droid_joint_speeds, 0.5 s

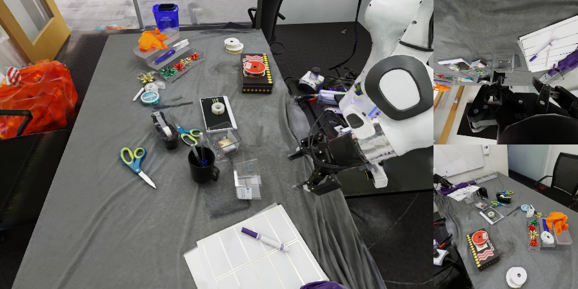R joints 45 4 4 -146 -85 144 131, 385 316 171, 66 -12 -74, 15 99 -2, 84. Camera 607 599 679, -6 -61 -79, -100 10 0

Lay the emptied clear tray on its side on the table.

done
